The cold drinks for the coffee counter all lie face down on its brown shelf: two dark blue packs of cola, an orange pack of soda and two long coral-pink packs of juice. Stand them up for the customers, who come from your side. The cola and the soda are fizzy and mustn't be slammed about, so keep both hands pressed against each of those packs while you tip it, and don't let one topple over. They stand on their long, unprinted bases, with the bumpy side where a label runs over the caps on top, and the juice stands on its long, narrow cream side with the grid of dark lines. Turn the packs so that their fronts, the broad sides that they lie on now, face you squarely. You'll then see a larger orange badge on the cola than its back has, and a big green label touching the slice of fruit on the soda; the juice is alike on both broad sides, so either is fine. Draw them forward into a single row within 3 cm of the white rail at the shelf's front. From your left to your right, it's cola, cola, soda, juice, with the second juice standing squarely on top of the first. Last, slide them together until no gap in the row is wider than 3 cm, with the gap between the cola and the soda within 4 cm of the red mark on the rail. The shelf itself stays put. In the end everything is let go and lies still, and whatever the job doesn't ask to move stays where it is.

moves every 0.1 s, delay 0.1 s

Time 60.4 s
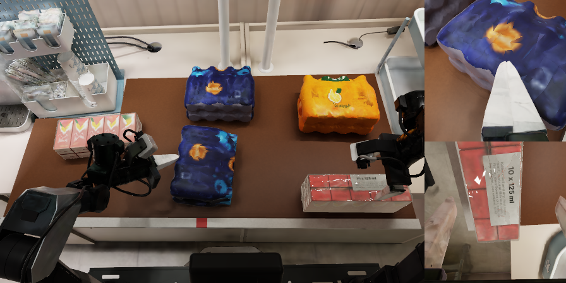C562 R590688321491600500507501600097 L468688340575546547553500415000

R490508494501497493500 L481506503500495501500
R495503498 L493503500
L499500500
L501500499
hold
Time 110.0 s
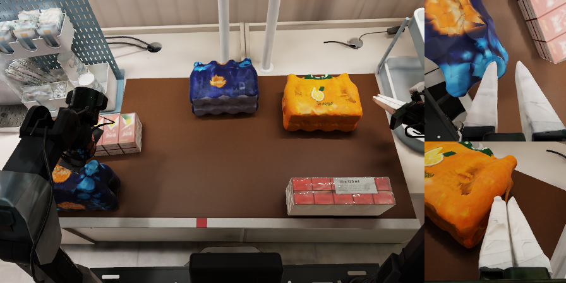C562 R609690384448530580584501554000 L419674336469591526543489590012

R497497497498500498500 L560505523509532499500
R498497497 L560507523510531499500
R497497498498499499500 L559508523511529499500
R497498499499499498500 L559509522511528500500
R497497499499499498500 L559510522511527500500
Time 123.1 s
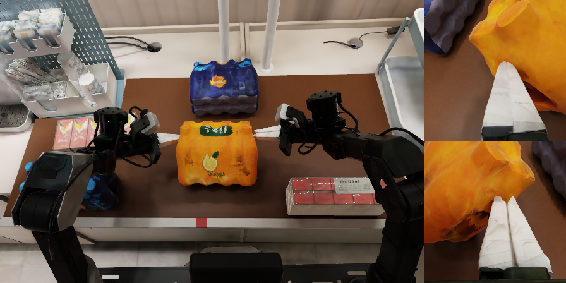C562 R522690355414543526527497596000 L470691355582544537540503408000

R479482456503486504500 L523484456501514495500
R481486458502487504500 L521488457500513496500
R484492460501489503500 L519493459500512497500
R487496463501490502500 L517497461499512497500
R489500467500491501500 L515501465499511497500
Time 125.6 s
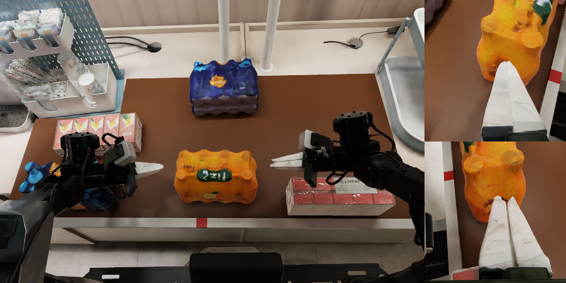C562 R530679329413546518520501598000 L462680329583546532536500407000

R502499502499504498500 L503498498490496498540
R505498504498507496500 L506497498479491497540
R507497507497510494500 L510494497468486496540
R509496510496513494500 L513492496460482494540
R510494510497515494500 L514491495458479495540
R510494510497515494500 L515491494457478497538
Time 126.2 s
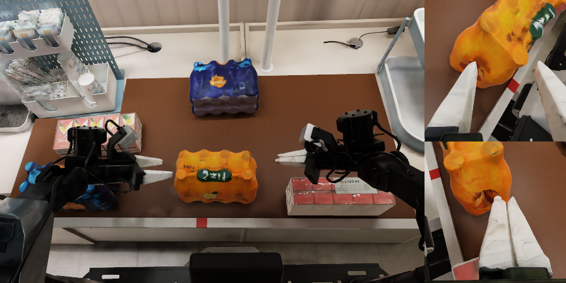C562 R534679333422555529538504593000 L466678327581554525555449434067

R510494509497515494500 L516490493458477497522
R510495510498515495500 L517490495458476498509
R509494510498515496500 L519492495459476500500
R509494510498516496500 L521493496460476501500
R509494510499516497500 L523495497462475502500
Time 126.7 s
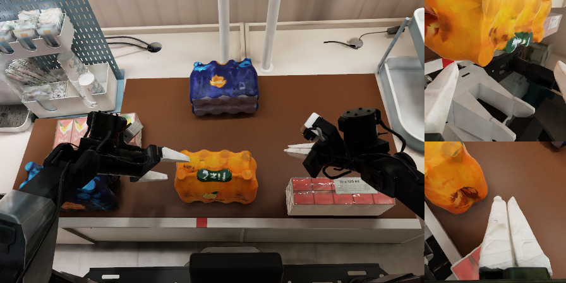C562 R541677338439564546563504578000 L474673324575565513562424519098

R509494509500516498500 L525496500463474504500
R510495510501516498500 L529498502464474505500
R509494510502516499500 L532500505466473505500
R509493511502516500500 L533504509468472506500
R509493511502516500500 L534506511470473507500
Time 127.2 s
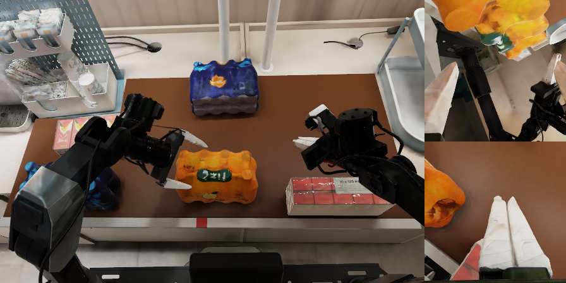C562 R547676343458566562584502555000 L487672325567574501534467588098

R507495509503513500500 L529506511477478506500
R504495507503510501500 L524506511484483505500
R502497504502506501500 L513504507492491503500
L505501503
hold
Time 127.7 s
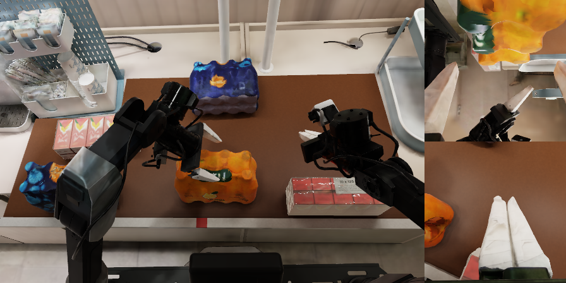C562 R550674347470564570592501539000 L498675330562578496506500600098

hold
hold
hold
hold
hold
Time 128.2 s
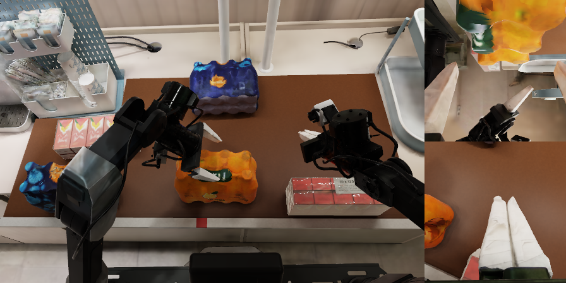C562 R550674347470564571592501539000 L497675330562579497506500600098

L498510501501498509500
L496519502501497517500
L499523500501499518500
L501525500500500518500
L502521499500501515500
L503517500500501512500
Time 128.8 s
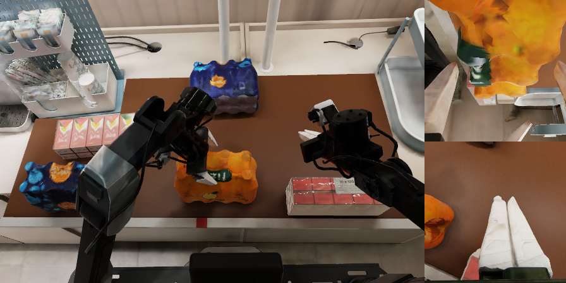C562 R550674347470564571592501539000 L495684331538593501502498600098

L501510500500500507500
L502504500
hold
hold
hold
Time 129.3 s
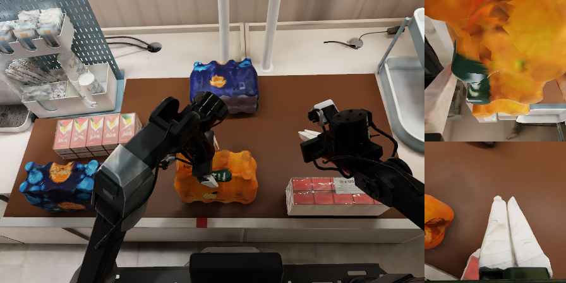C562 R550674347470564571592501539000 L496687331529596500503499600098

L500500500500501500460
L500500500500501500460
L500499500500500499460
L500499500500500499460
L500499501500500499460
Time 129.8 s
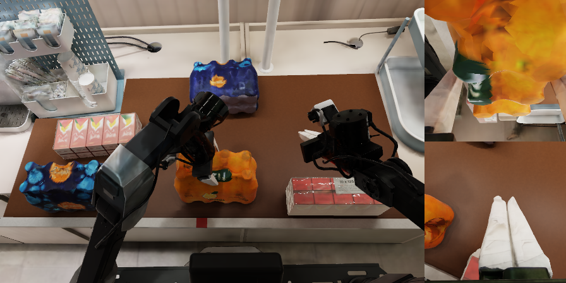C562 R550674347470564571592501539000 L496688330529596500503499600086

L500499500500500500460
hold
L485500501499503502490
L470500503499505504490
L458498504500509507490
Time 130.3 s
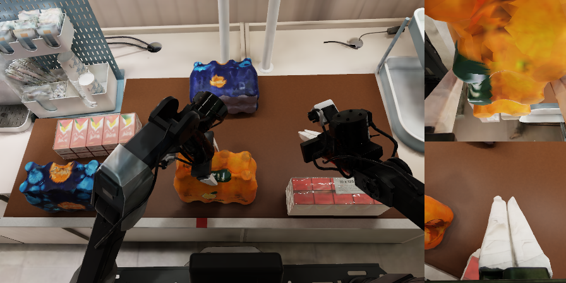C562 R550674347470564571592501539000 L495687330529596498507499600085

L449497506500509509490
L444497507501510511490
L445497507502510513490
L453497509505511514490
L461496511508512514490
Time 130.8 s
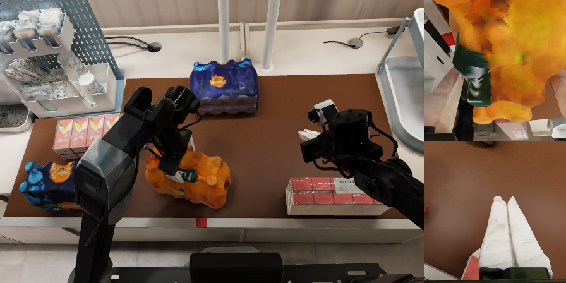C562 R550674347470564571592501539000 L475687332515599495531500595085

L477497514510518513490
L489497516510524512490
L503497518511527512490
L513498517512528511490
L520498515513530509490
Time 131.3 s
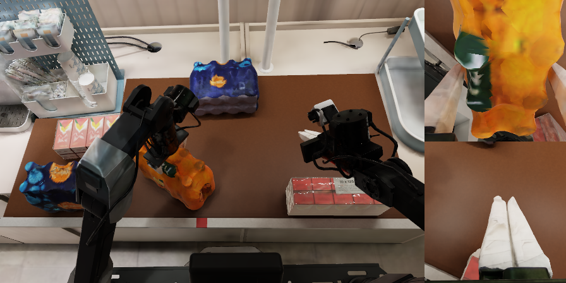C562 R550674347470564571592501539000 L467687337493600507564499577084

L525499511512531507490
L529499506510534505490
L532499502508536503490
L533499498505538501490
L533499495503539500490
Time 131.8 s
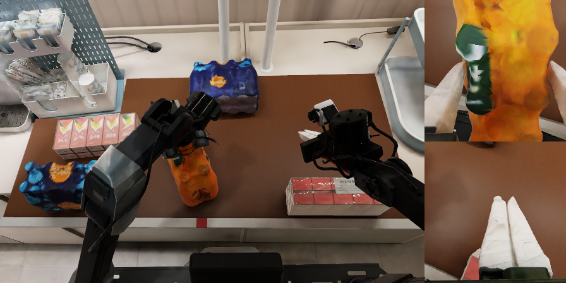C562 R550674347470564571592501539000 L477686344493595530596499527083

L533499493501540499490
L532498493501539499490
L531499491500539499490
L531500491500539500490
L530501488500539499490
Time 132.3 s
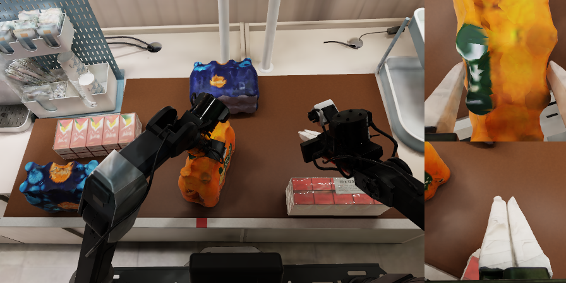C562 R550674347470564571592501539000 L491686342514595529591499459083

L530501486501539499490
L530501482502538497490
L531500479502537496490
L531501476501536495490
L531501473500537495490
